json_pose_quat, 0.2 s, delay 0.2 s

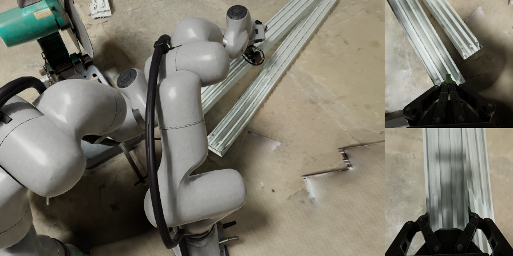R 641 -627 84, 19 -31 -93, -82 -57 2, 90. L 382 -262 125, 8 -43 -90, -99 -13 -3, 0. Camera -254 -143 1107, 51 -14 -85, -26 -97 0
{"right": {"position": [0.641, -0.627, 0.084], "rotation": [0.093, 0.871, -0.456, 0.159], "gripper": 0.090}, "left": {"position": [0.382, -0.262, 0.125], "rotation": [0.138, 0.730, -0.646, 0.176], "gripper": 0.000}}

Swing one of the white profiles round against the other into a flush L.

{"right": {"position": [0.578, -0.655, 0.092], "rotation": [0.099, 0.843, -0.507, 0.151], "gripper": 0.050}, "left": {"position": [0.373, -0.265, 0.125], "rotation": [0.165, 0.702, -0.671, 0.170]}}
